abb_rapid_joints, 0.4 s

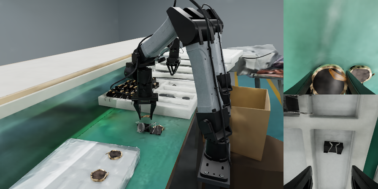R joints -35 109 90 -71 -2 -36, 294 -429 116, 2 2 -100, 1 -100 -2, 51. L joints -30 108 73 -57 0 43, 284 68 43, -3 3 -100, -95 -30 2, 41. Camera 1 836 411, 34 -88 -32, -93 -36 -1
T_ROB_R: MoveAbsJ [-35.4,108.6,89.6,-71.0,-1.8,-35.5], vmax, fine, tool0;
T_ROB_R: g_MoveTo 50.8;
T_ROB_L: MoveAbsJ [-30.0,108.5,72.5,-56.5,-0.5,42.6], vmax, fine, tool0;
T_ROB_L: g_MoveTo 41.4;

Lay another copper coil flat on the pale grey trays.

T_ROB_R: g_MoveTo 50.1;
T_ROB_L: MoveAbsJ [-30.0,103.9,80.2,-66.9,-0.5,42.6], vmax, fine, tool0;
T_ROB_L: g_MoveTo 36.5;
